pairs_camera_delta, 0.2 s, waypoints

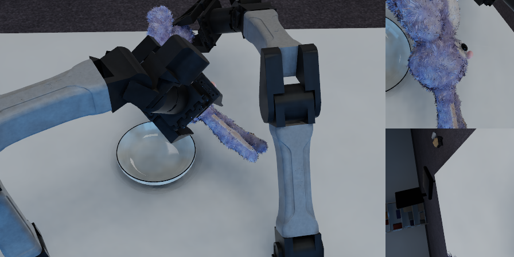R -40 -218 1161, -83 -4 56, 35 73 58, 48. L 21 -20 924, 30 0 95, 71 -67 -22, 74. Camera 913, 0 -67 -74

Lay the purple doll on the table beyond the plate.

R: position x=-1 y=+0 z=-5 rotation rx=-0.3 ry=-0.6 rz=+0.0 grip=-43 | L: position x=+15 y=+8 z=+23 rotation rx=+2.5 ry=-2.6 rz=-7.2 grip=-1
